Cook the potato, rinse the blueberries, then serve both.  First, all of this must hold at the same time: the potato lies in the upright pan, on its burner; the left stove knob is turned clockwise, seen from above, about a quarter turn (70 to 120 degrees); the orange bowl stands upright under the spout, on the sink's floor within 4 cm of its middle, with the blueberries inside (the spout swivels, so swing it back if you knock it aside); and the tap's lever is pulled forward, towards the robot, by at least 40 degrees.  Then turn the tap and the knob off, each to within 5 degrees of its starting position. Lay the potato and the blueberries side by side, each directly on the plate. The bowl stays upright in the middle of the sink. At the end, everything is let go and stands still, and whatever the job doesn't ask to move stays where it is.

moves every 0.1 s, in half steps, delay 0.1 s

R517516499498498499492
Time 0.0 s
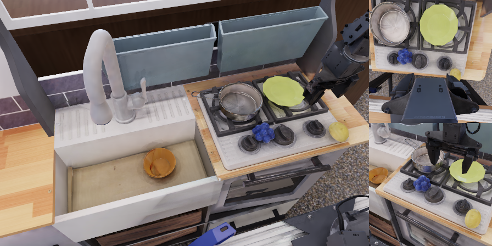C553 R565592335493599509407496464056

R533530496497496498492
R548544494494498494495
R552552491491498495500
R552552491491498495500
R547544491491498495500
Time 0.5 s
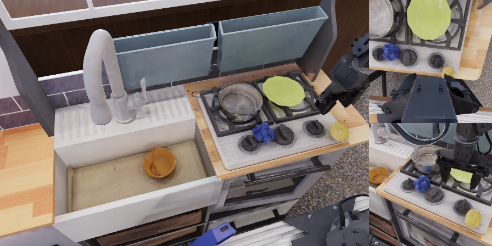C553 R573599335495600507407498462048

R537536492493498496500
R529530494495498497500
R525524494495498497500
R521522496495498497500
R516518496
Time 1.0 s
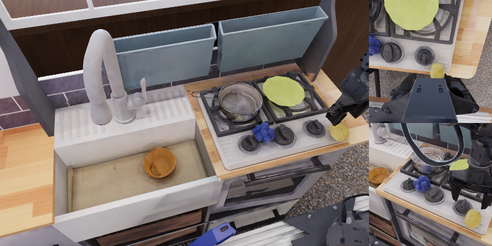C553 R581606334497600503408499462048

R513516494
R512514495
R514514496497498498500
R515516495495496497500
R512514495
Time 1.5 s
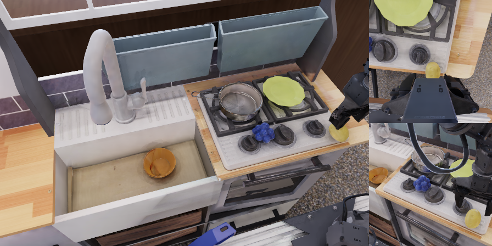C553 R583608334498600502408499461048

R508510495
R505506496
R504506498
R503504499
R504504498
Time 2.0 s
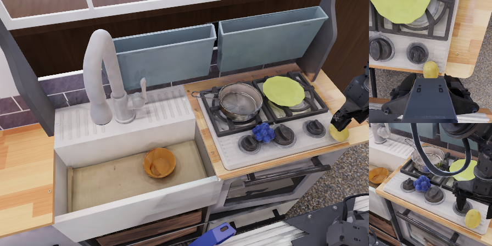C553 R584609333499600501408499461048

R501502498
hold
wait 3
R497516501500502500500
R496528502500504500500
R495530501
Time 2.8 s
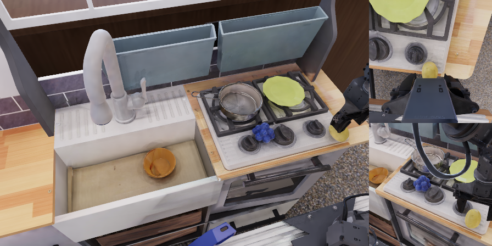C553 R585611333499600501408500460048

R496526500
R497520501
R496518500
R495514501
R497510501
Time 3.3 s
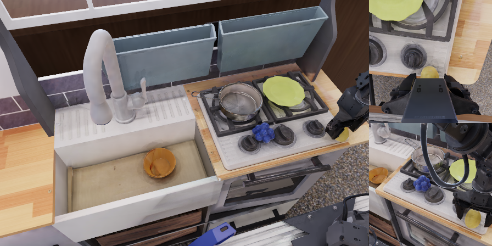C553 R585617333499600501408500461048

R497510501
R497512501
R497510501
R497506501
hold
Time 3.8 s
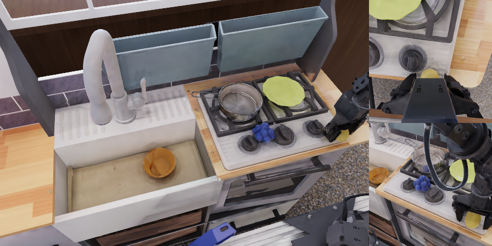C553 R585620334499600501408499461048

hold
R497500501500502500468
R497500501500502500468
R497500501500500500480
R497500501500500500486
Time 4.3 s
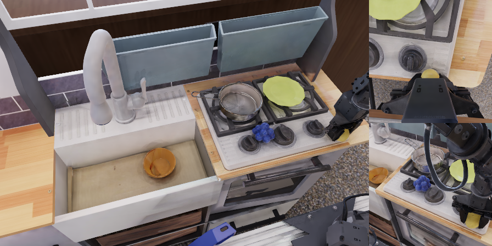C553 R585620334499600501408499462030

R497500501500500500486
R500500500500500500487
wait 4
R501474503
R501450505
R485442510501502498490
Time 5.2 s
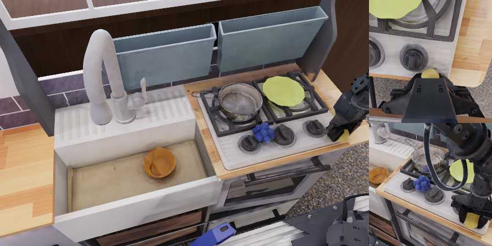C553 R584619332498600498408498461030

R472436520506504497490
R456446523505502499490
R451454524
R445458523504502500490
R442460524
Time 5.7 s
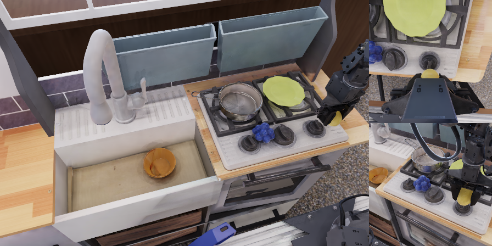C553 R575608336499600498406498465030

R440464523504502500490
R437468523503504499490
R437476523
R435482524502500501490
R436492522502502501490
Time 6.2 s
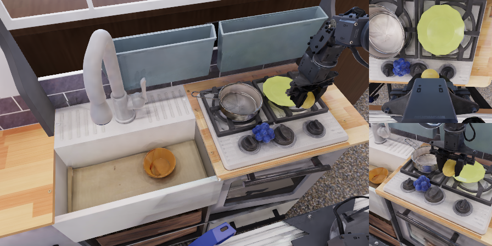C553 R560601341499600501405500468030

R435500524500504500490
R435508524
R437512523500502500490
R464508514
R469508514
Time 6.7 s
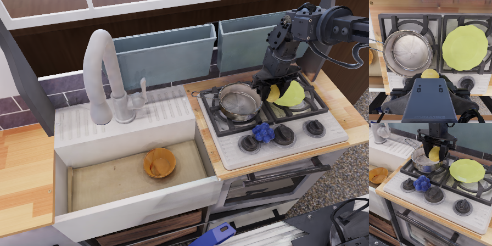C553 R545603346499600500404499471030

R467510517
R465512516500502500490
R470510512
R478506510
R481504509
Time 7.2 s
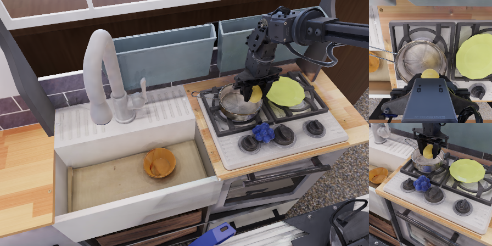C553 R537606348500600499404500472030

R484502511502502501490
R488502509
R490502508
R488502509
R487502511
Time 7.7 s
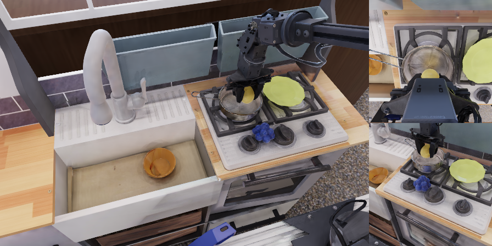C553 R534607349500600498404500472030

R490500508502502501490
R496498507
R499496506
R499496506
R499496506
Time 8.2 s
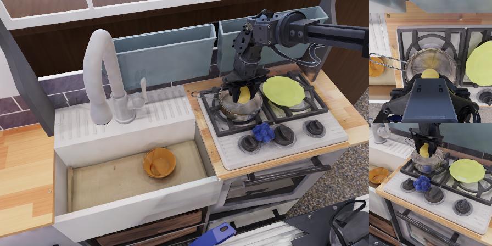C553 R532608350500600499404500473030

R500496504
hold
hold
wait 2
R505512499
R508520498
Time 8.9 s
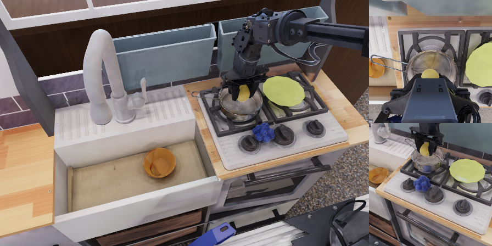C553 R532607351499600500404499473030

R508522498
R510520494
R509520496
R508520495
R508516495
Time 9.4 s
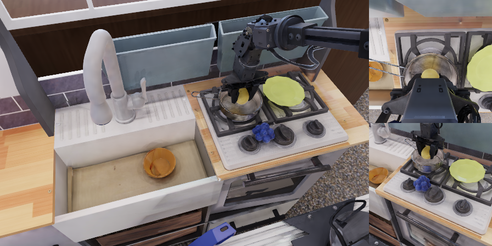C553 R532611351499600501404499474030

R505514496
R504512498
R505512496
R505508496
R505506496
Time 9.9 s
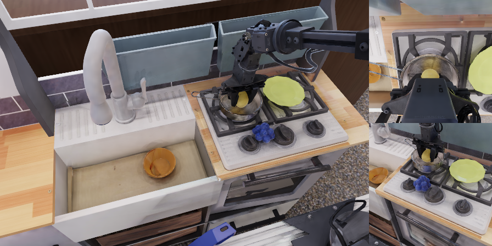C553 R533613351499600501403499474030

R504504498
R504504498500500500514
R505506496498500499513
R504502498498500499510
hold
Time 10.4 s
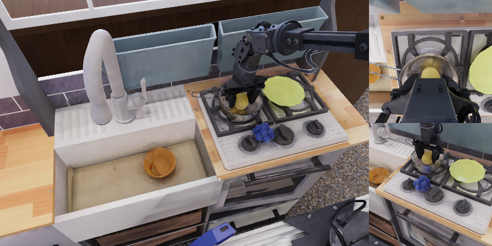C553 R533613351499600501403499474041

hold
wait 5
R501482491
R503464483
R502454480502486501506
R500448484503474502506
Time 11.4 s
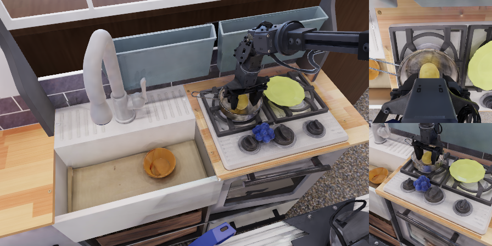C553 R534612349500600499404500472043

R504454481503466502500
R505458480503462502500
R513474475503462502500
R521488473502462501500
R526500469502464501500
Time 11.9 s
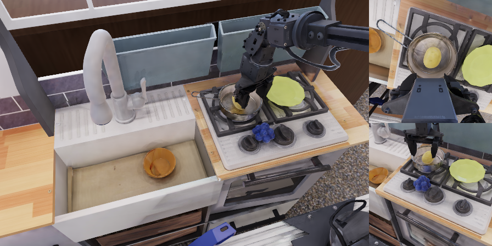C553 R536604343500600499418499442047

R523504472503466502500
R515500483503480502500
R511498486503484502500
R511500486503480502500
R513500487503482502500
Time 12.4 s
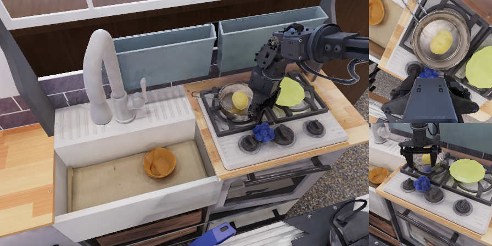C553 R541606337500600498436498424047

R509498489503486502500
R508498491503488502500
R508498491503488502500
R508498491503488502500
R507498492503488502500
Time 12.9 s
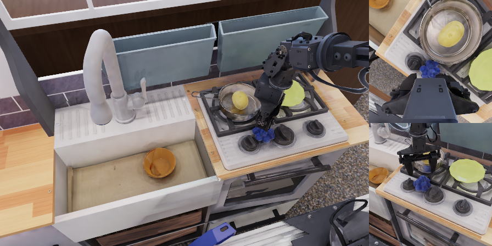C553 R543608334500600498447498415047

R504494498504494500500
R503494499
R499492502
R499494502
R498492503
R498492503
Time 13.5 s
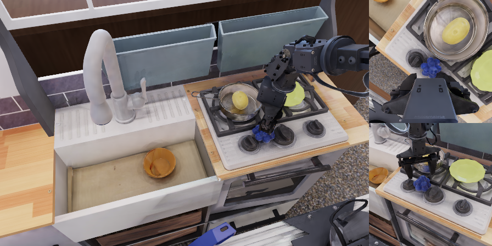C553 R544608333500600498450498413047

R499494502
hold
hold
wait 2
R500518500
R500532500
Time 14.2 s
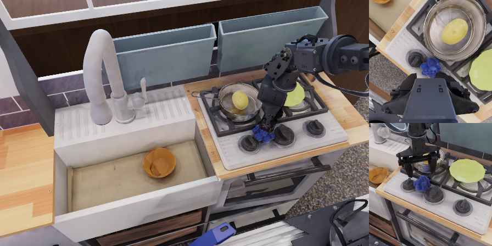C553 R544608333499600500450500413047

R500534496
R500532496
R502530497
R502526497
R500522496
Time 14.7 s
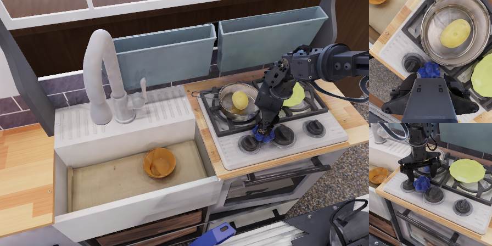C553 R544613334499600502450501413047

R500520496
R500520496
R500520496
R500518496
R501514494
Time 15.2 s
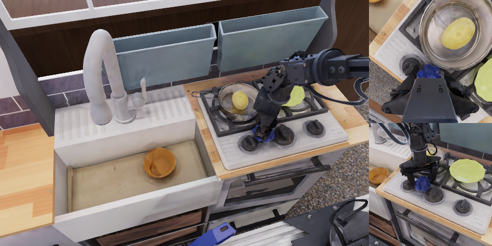C553 R544616334499600502450501413047

R503510495
R500508496
R500508496
R500508496
R500508496496498500469
R501504498497498501468
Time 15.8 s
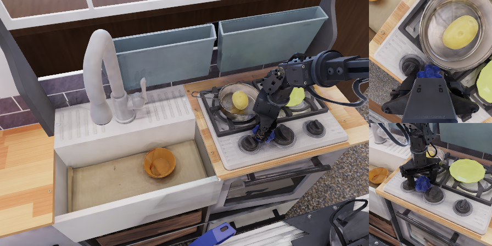C553 R544617333499600501451501413045

R500502500498500499475
R502502501498500499475
R502502501499500502475
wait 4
R502478489
R503454479
R493436473
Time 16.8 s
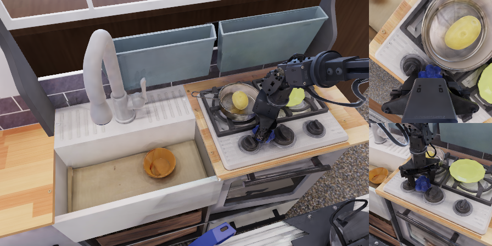C553 R544616332499600500451499413042

R478430471
R450454478
R430476484506498501490
R423488485
R421490484
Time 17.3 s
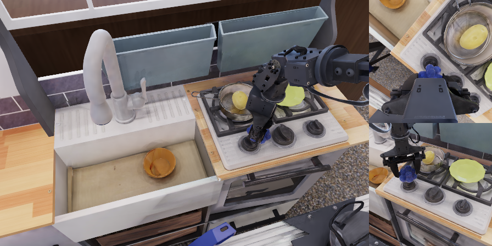C553 R536607327499600500449499414042

R422496482
R423494485
R423496485
R423496485
R425504486
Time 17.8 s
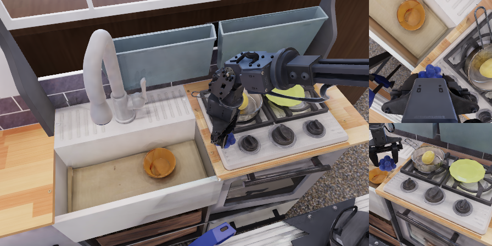C553 R518607324499600500449499414042

R425508488
R429520491
R431524494
R437534500
R441540505
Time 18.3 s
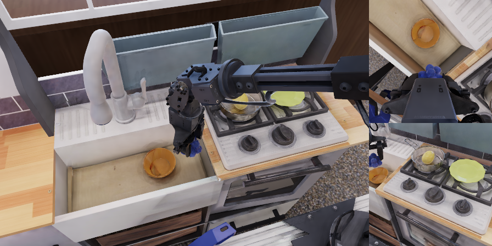C553 R502613322500600499450499413042

R447546508
R453550509
R462548510
R468540511
R473528510
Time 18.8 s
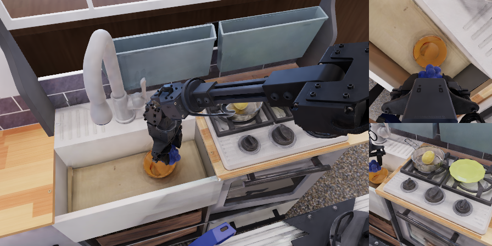C553 R492626325501600498450499413042

R477522507
R479516504
R482510503
R483506501
R485502503
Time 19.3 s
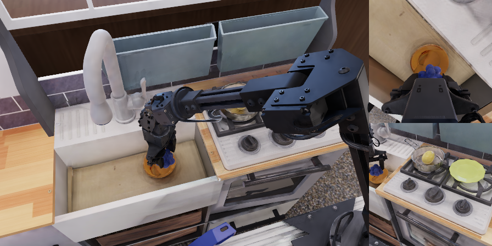C553 R489633327501600498450499413042

R485500503
R485502503
R482502503
R485500503
R488496500
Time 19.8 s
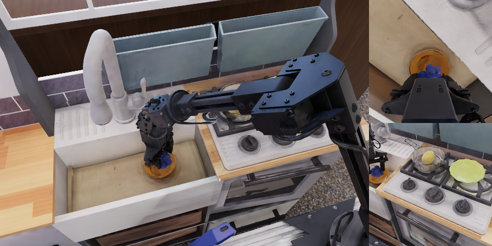C553 R488636328501600498450499413042

R489490498
R488488500
R488488500
R491490499
R496492500
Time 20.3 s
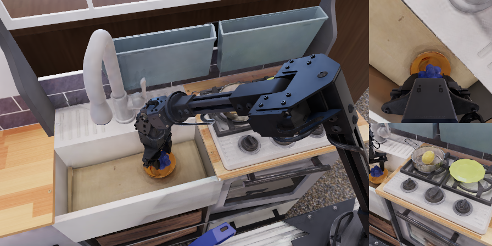C553 R487636328501600499450499413042

R499496502
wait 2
R500508500
R500516500
R500518500
R503518499
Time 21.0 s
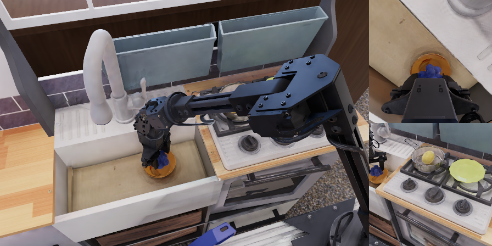C553 R486637328499600500450500413042

R503518499
R503516499
R503518499
R503516499
R503512499
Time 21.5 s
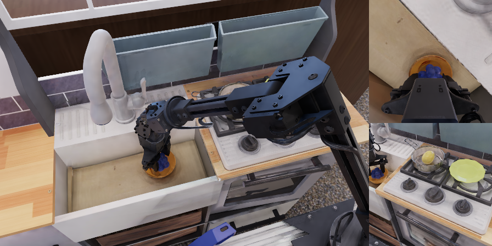C553 R486640328499600500450500413042

R503508499
R502506501
R503506499
R503504499498500499514
R503504499498500499508
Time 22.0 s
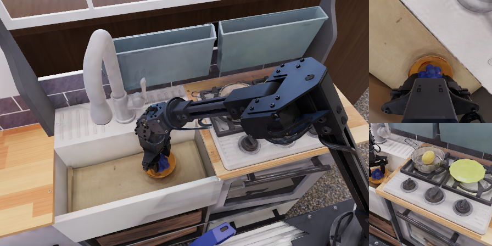C553 R486641328499600500450500413043

R501504498498500499506
hold
hold
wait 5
R500478500
R503456499
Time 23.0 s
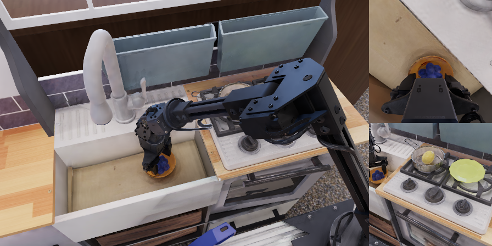C553 R486641328500600500450500413050

R505446491511506493500
R506444482522510487500
R507456465524508484470
R509472450522508483470
R501484454525510482482
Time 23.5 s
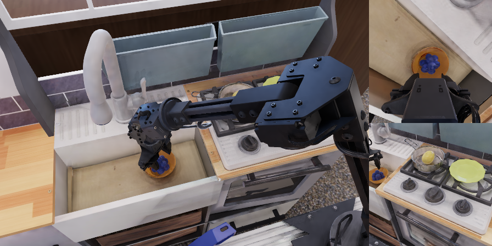C553 R488632324510599512444515419031

R494492464525510482500
R477506477525510482500
R467516490521508484500
R473522495514504488500
R480518498512506488500
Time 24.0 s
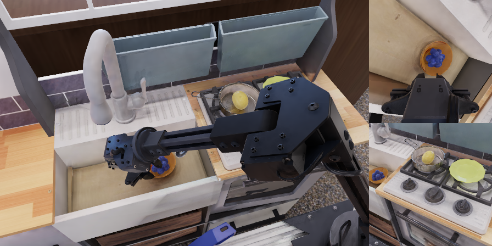C553 R484632318525592529440538430021

R481512500511506490500
R482512499510504494500
R485510498508502495500
R491506499506502494500
R491506499508502495500
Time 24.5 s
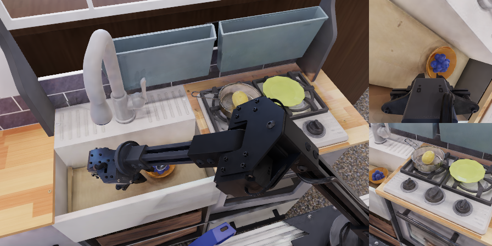C553 R480635318532588534440547435021

R490506501508502495500
R488508497508502495500
R489506498506502497500
R497502498
R500498500
